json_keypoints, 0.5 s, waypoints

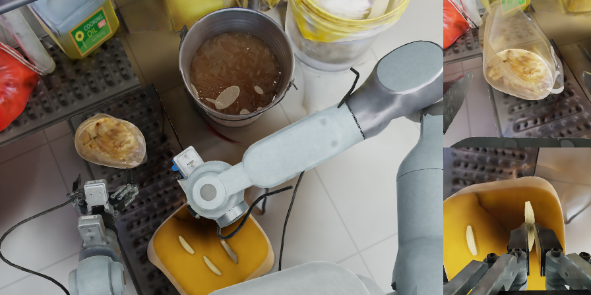R 302 14 259, 11 4 -99, 34 -94 0, 8. L 433 214 245, 83 -11 -55, -14 -99 -1, 101. Camera 107 37 1437, 25 -7 -97, -28 -96 0
{"right": {"points": [289.0, 9.6, 377.9, 297.0, 27.2, 258.6, 306.6, 0.7, 258.7]}, "left": {"points": [333.4, 226.9, 310.9, 424.2, 153.6, 244.1, 441.3, 273.7, 245.7]}}

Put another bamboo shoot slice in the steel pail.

{"right": {"points": [438.1, -85.6, 397.9, 462.9, -61.4, 282.6, 471.7, -79.3, 282.4]}}
